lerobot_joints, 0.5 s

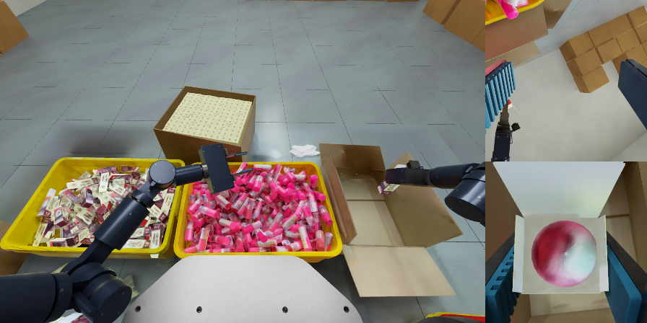R joints 125 -45 46 105 32 -78 -132, 543 -515 392, 52 -6 -85, -10 -99 0, 34. L joints -106 -108 113 -71 -50 40 -88, 624 -14 382, 45 -85 -28, 84 30 45, 60. Torso joints 95. Base. Camera 154 0 989, 61 0 -79, 0 -100 0
{"right_j1.pos": 124.5, "right_j2.pos": -44.9, "right_j3.pos": 46.3, "right_j4.pos": 105.3, "right_j5.pos": 32.0, "right_j6.pos": -77.7, "right_j7.pos": -131.7, "right_grip.pos": 37, "left_j1.pos": -106.1, "left_j2.pos": -108.5, "left_j3.pos": 113.1, "left_j4.pos": -71.2, "left_j5.pos": -49.9, "left_j6.pos": 40.0, "left_j7.pos": -88.4, "left_grip.pos": 65, "t1.pos": 94.6, "forward.pos": 0.0, "left.pos": 0.0, "turn_left.pos": 0.0}

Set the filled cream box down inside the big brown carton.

{"right_j1.pos": 123.3, "right_j2.pos": -46.4, "right_j3.pos": 45.5, "right_j4.pos": 100.8, "right_j5.pos": 29.7, "right_j6.pos": -73.2, "right_j7.pos": -131.2, "right_grip.pos": 31, "left_j1.pos": -106.1, "left_j2.pos": -108.5, "left_j3.pos": 113.1, "left_j4.pos": -71.2, "left_j5.pos": -49.9, "left_j6.pos": 40.0, "left_j7.pos": -88.4, "left_grip.pos": 64, "t1.pos": 94.5, "forward.pos": 0.0, "left.pos": 0.0, "turn_left.pos": 0.0}
